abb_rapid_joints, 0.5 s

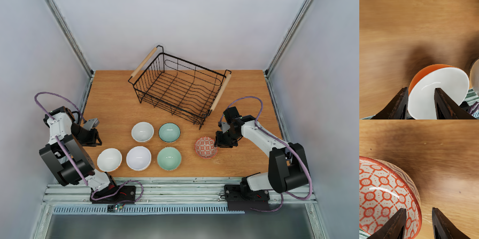R joints 17 80 46 -50 -17 17, 213 -189 64, 1 32 -95, 1 -95 -32, 27. L joints 34 87 63 -75 15 35, 206 387 108, 1 -31 -95, -1 -95 31, 28. Camera -162 6 962, 50 -1 -86, -1 -100 0
T_ROB_R: MoveAbsJ [16.9,79.6,46.4,-50.4,-17.4,16.6], vmax, fine, tool0;
T_ROB_R: g_MoveTo 27.0;
T_ROB_L: MoveAbsJ [33.6,87.2,62.7,-74.9,15.5,34.7], vmax, fine, tool0;
T_ROB_L: g_MoveTo 27.8;

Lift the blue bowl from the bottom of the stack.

T_ROB_R: MoveAbsJ [17.9,80.0,44.2,-47.9,-17.0,18.2], vmax, fine, tool0;
T_ROB_R: g_MoveTo 28.0;
T_ROB_L: g_MoveTo 27.7;
